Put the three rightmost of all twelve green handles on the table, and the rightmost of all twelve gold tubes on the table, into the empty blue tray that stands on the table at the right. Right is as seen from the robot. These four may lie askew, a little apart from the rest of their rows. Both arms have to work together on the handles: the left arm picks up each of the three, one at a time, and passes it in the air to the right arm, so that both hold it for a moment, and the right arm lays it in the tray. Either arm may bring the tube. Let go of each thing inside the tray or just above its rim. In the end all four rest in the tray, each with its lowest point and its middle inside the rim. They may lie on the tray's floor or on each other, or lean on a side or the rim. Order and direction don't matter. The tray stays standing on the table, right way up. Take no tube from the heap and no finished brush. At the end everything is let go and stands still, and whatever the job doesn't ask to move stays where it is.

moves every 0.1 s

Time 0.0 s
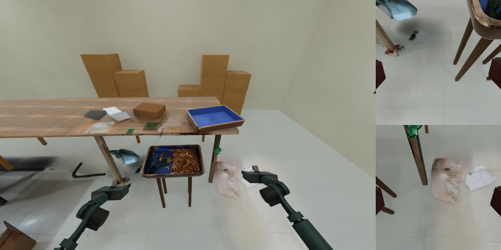C533 R601676378501565576600501498086e607642251 L397688364500565576600497502086e393646236 E500532

R492493498498497499460 L511491502498501500460 B500500497
R483486497496495500460 L521481506497502500460
R475479497495493500460 L531471509496503501460
R470474496494491499468e521488522 L538466510494504501463
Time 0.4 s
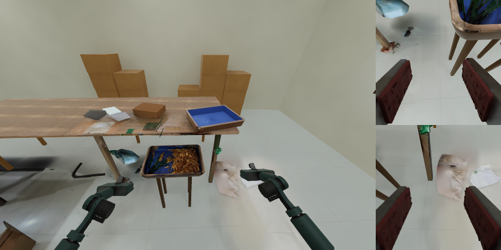C533 R592669376495570571600500507035e607641255 L408681365503571571600498498033e396646242 E500532

R468473495494491498480e525485526 L540463511494504501476
R468473494494491497492 L540464510494504501491
R470472495493491499500 L540464510494504501500
R468472496493490499500e507481533 L540463511494504501500
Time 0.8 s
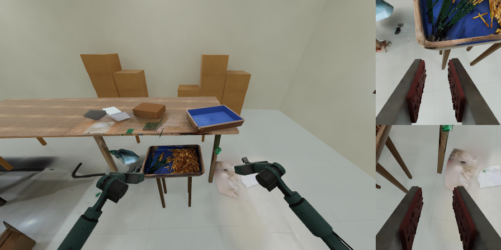C533 R578658374488577563598497522023e612635267 L426666368506577563600500491017e406643258 E500532

R468472495494491499500e509478535 L540462511494504501500
R469471496494490498500 L542462511494504501500
R467471496493490498500 L542462511494504501500
R467471495493491499500e496473535 L541462510494504500500
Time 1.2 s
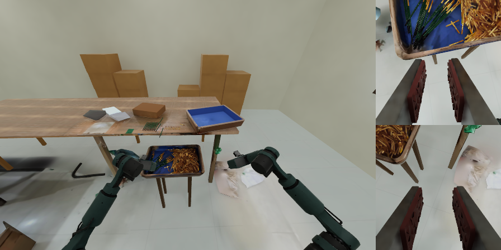C533 R564646372482583552593497536023e611625282 L443651371508584554599501484017e417633276 E500532

R466470495494490499500e499468535 L541460511495504500500
R467470495494490498500 L541462511494504501500
R467472494493490499500 L541463510494504501500
R467470495493490499500 L541461510495504500500
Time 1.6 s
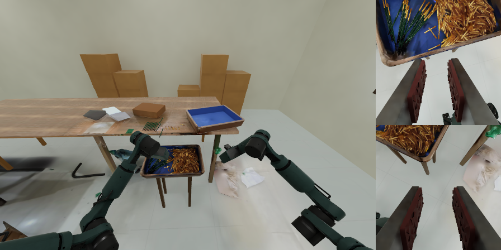C533 R550634370478589541587499550023e607613295 L461637375510589545597501477017e429619289 E500532

R472475496495492499500e488470523 L533468509496503500500
R478480497497494499500e494475517 L525475507497502500500
R490490499498497500500 L513485504
R497497499 L502494502
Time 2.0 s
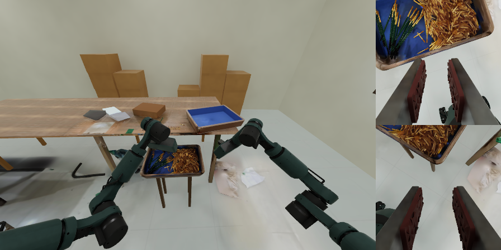C533 R543628369477590536583499556023e603605301 L471629376511591541596500474017e435608296 E500532

L500498501
L500498501
L500498501
L499498501
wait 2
L506497503e494496506
L517495505501500500500e481489517
L519499504e472485523
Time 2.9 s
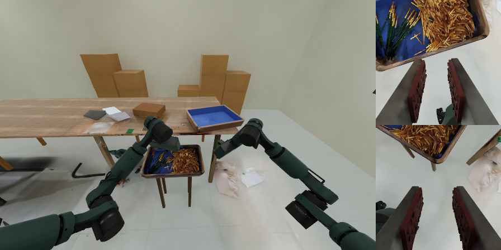C533 R543628369476591535583500556023e603605301 L475628377511591541597499475017e431606299 E500532

L510502502500500501500e476486518
L502503500e490493508
hold
hold
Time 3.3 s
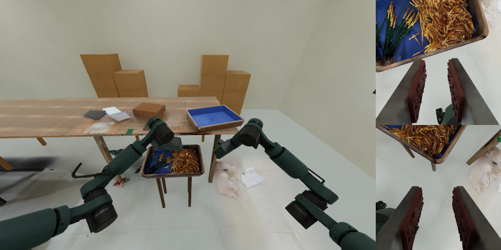C533 R543628369476591535583500556023e603605301 L476629378510591541597500475017e426603304 E500532

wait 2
B505500502
B510500503
B515500504
B518500504
B519501504
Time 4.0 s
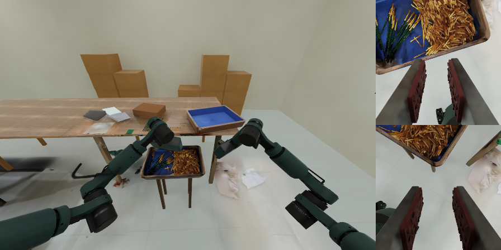C532 R541621369476591535582500557023e602598302 L474622377510591541597500476017e424596302 E500532

B519501505
B519501505
B519501505
B519501505
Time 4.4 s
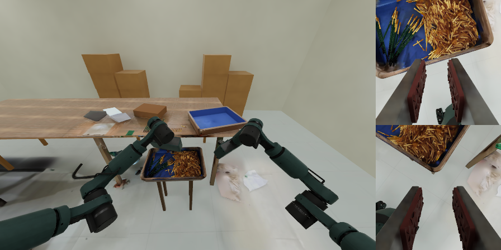C533 R544624368476591535582500557023e605601301 L477625376510591541597500476017e427599302 E500532

B519501504
B519501504
B519501505
B519501505
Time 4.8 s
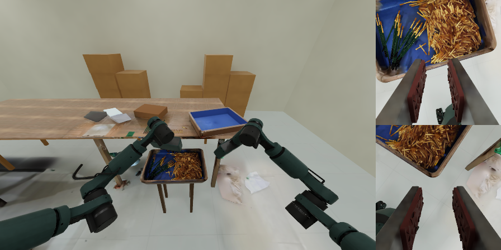C532 R541625371475591535582500558023e603602304 L474625378509591541597500478017e425600303 E500532

B519502505
B519502504
B519502504
B519501505
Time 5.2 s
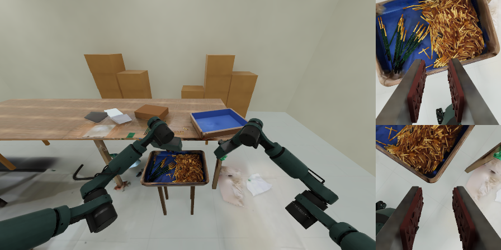C533 R544625366476591535582500558023e605602299 L477626373509591541597500477017e428600298 E500532

B519501505
B519501505
B519501505
B519501504
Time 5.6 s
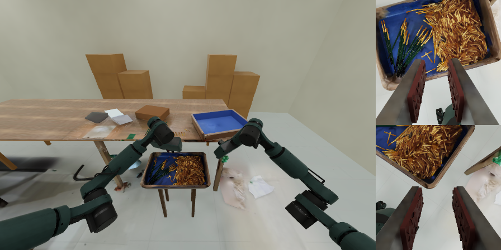C533 R545623369476591535582500558023e606599303 L477623377509591541597500477017e428597302 E500532

B519501504
B519502505
B519502505
B519502505
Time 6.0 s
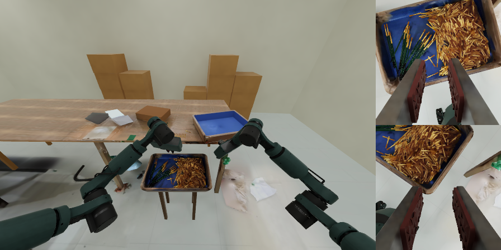C532 R543624368476591535582500557023e604601301 L476624376510591541597500476017e426599302 E500532

B519501505
B519501504
B519501504
B519501504
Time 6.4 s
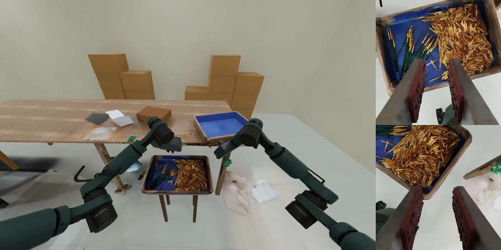C533 R543624367476591535582500557023e604601300 L476625374509591541597500477017e427599300 E500532

B519501505
B519501505
B519502505
B519502505
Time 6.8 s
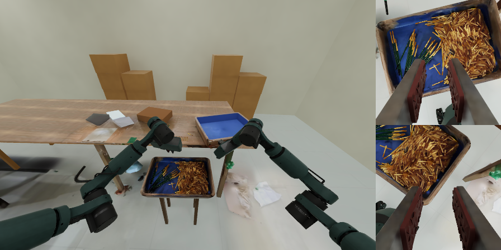C532 R538625373476591535582500558023e600602306 L471625380509591541597500477017e422600305 E500532

B519502505
B519501505
B519501504
B519501504
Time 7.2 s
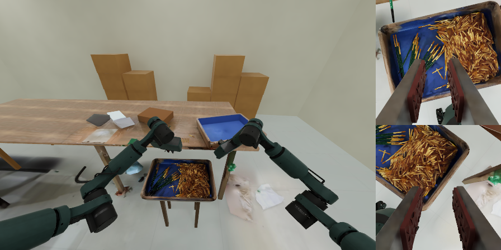C532 R542622371476591535582500557023e603599304 L474622379509591541597500477017e425597304 E500532

B519501504
B519501505
B519501505
B519502505
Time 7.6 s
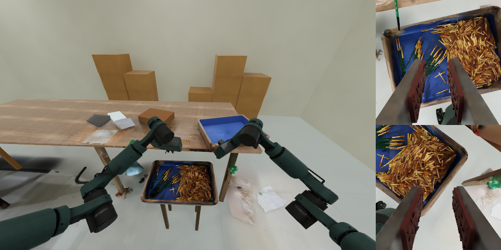C532 R544624370476591535583500556023e604601302 L477625378510591541597500475017e427599304 E500532

B519502505
B519502504
B519501504
B519501504
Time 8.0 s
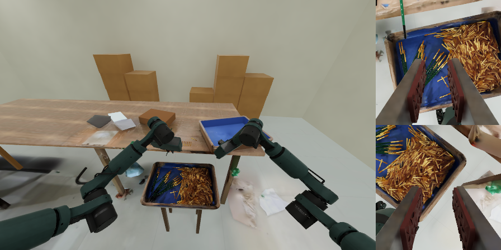C532 R541624370476591535583500556023e601600302 L474624378510591541597500476017e424598304 E500532

B519501505
B519501505
B519501505
B519501505
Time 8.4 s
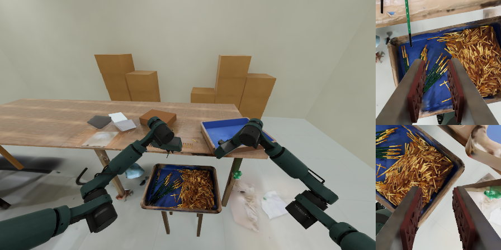C532 R544625370476591535583500556023e604601302 L476625378510591541597500476017e426599304 E500532

B519501505
B519501504
B519502504
B519502504
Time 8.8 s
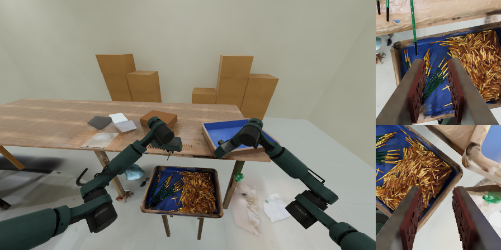C532 R541619369476591535582500557023e601596301 L474619377510591541597500476017e424594302 E500532

B519502505
B519501505
B519501505
B519501505
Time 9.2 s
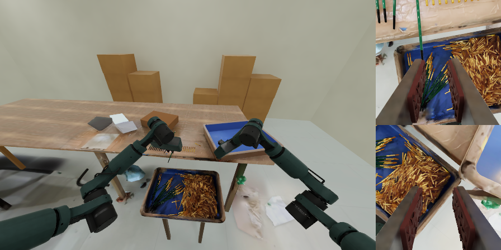C533 R541624368476591535582500557023e602601301 L473625376510591541597500477017e424599301 E500532

B519501505
B519501504
B519501504
B519501504
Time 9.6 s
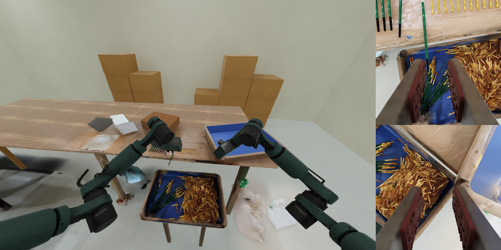C532 R543623369476591535582500557023e604600302 L476623377510591541597500477017e427598302 E500532

B519501505
B519501505
B519501505
B519502505
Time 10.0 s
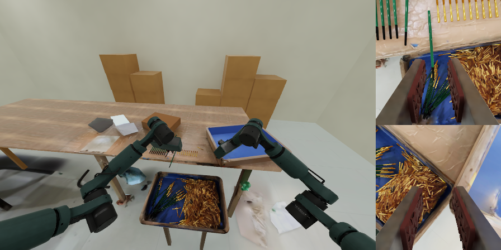C533 R542624367476591535582500557023e603601299 L475625375510591541597500476017e426599300 E500532

B519502504
B519502504
B519501504
B519501505
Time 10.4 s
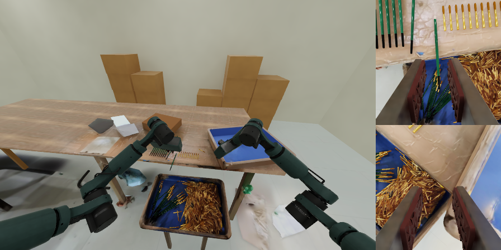C532 R541627370476591535582500557023e602604303 L474628378510591541597500476017e424602304 E500532

B519501505
B519501505
B519501505
B519501505
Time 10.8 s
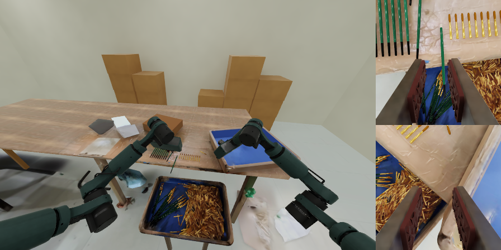C533 R543626368476591535583500557023e604603300 L476626376510591541597500476017e426600302 E500532

B519501505
B519501504
B519501504
B519501504
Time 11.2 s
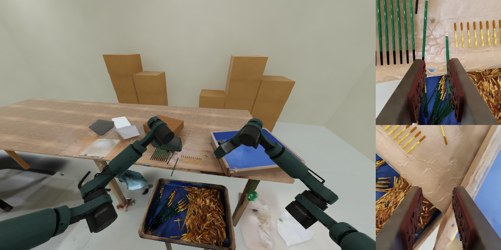C533 R547624370476591535582500558023e608601303 L480625377509591541597500477017e431599302 E500532

B519501505
B519501505
B519501505
B519502505
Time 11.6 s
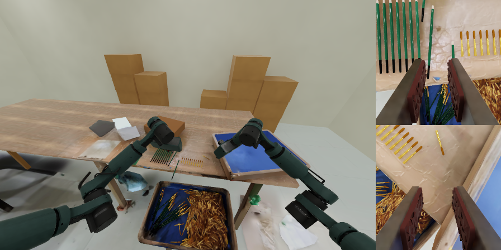C532 R543624367475591535582500558023e604601300 L475625374509591541597500477017e427599299 E500532

B519502505
B519501504
B519501504
B519501505
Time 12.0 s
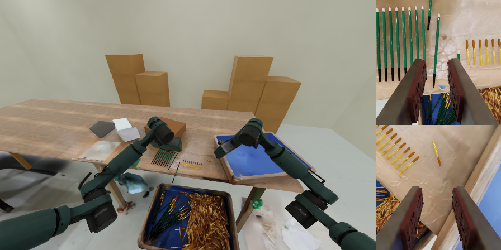C533 R544625368476591535582500557023e604602301 L476626376510591541597500477017e427600301 E500532

B519501505
B519501505
B519501505
B519501504
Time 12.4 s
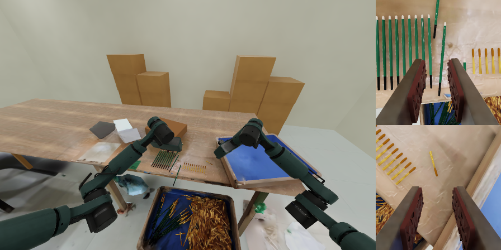C533 R542625368476591535583500556023e603602300 L475626376510591541597500476017e425600302 E500532

B519501504
B519501504
B519501505
B514501504
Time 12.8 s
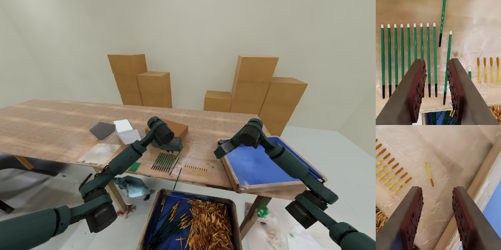C532 R543625369476591535582500557023e604602301 L476625377510591541597500476017e427600302 E500532

B510501502
B505501501
hold
hold
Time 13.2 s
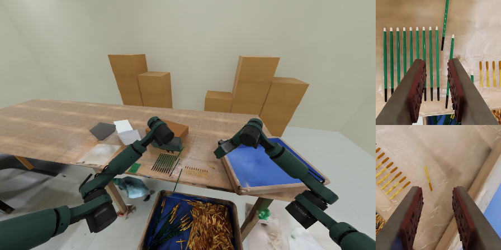C532 R543624369476591535582500557023e604601301 L476625376510591541597500476017e426599302 E500532

hold
R495506503e499499500
R484523508500496499500e497499500
R475541512501493498500e495499500
R475550514502493497500e495499500
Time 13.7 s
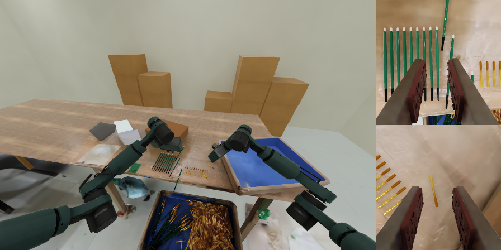C532 R536636373475591534578498562023e603601301 L476625376510591541597500476017e426599302 E500532

R482548514502494497500e495499500
R490532509502496498500e496500500
R496512503e499500500
R500502500
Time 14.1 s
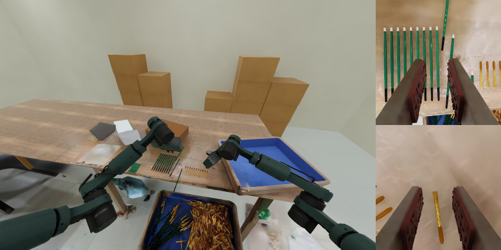C532 R532648375476591535575494566023e601600302 L476625376510591541597500476017e426599302 E500532

hold
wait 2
R501504500497505496500
R502509499495511491500
R501509500497507494500
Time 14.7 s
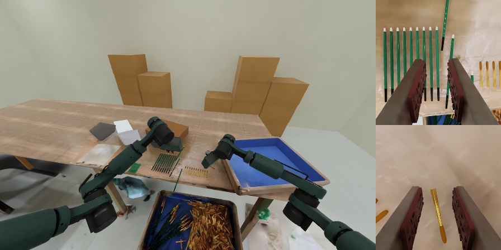C532 R531650375485593532580492560023e596599303 L476625376510591541597500476017e426599302 E500532

R499507500
R500506499
R501506498
R501504499500500500478
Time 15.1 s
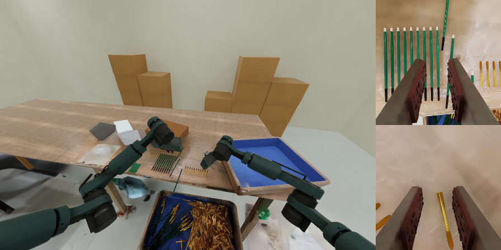C532 R530651375485593533580492560016e595599302 L476625377510591541597500476017e426599302 E500532

R501501500500500500478
R501501500500500500492
R502501500
hold
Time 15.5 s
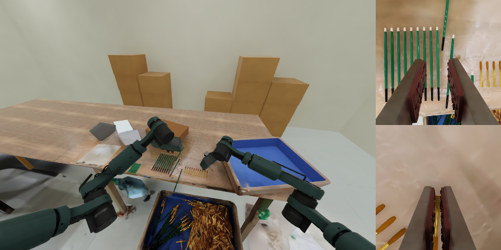C532 R530651375484593533580493560004e595599303 L476625377510591541597500476017e426599302 E500532

R502501500
R501491500
R501481500
R503467500500506500498
R505455500501511501498
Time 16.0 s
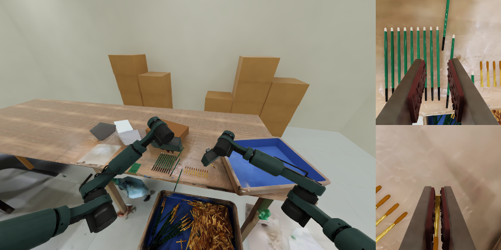C532 R533642375488594533584492554004e596596304 L476625377510591541597500476017e426599302 E500532

R519455499502515502498
R534460497502518503498
R537468496502518503498
R539474497502518503498
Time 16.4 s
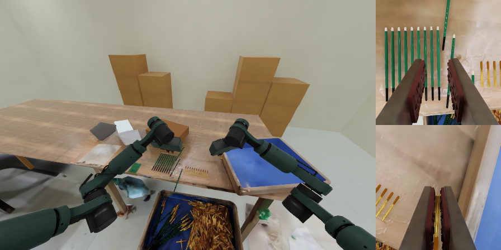C532 R546626373493592538595495530003e600596304 L476625377510591541597500476017e426599302 E500532

R539477497501518503498e505509496
R539476496501519502498e500510496
R532481496501515502498
R526484497501510502498
